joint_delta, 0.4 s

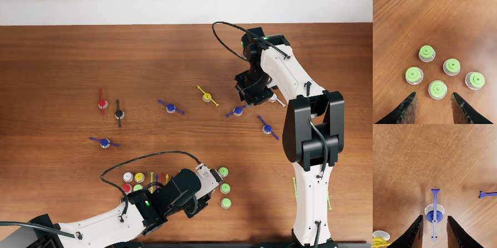R joints 11 136 112 -70 -5 71, 434 -146 48, -7 7 -100, -86 -51 3, 23. L joints -55 76 21 8 0 1, 174 -14 61, 38 -58 -72, -84 -54 0, 35. Camera 9 28 897, 38 1 -92, 0 -100 -1

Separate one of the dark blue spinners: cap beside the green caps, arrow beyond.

R499500480527500500510 L500500500500500500499
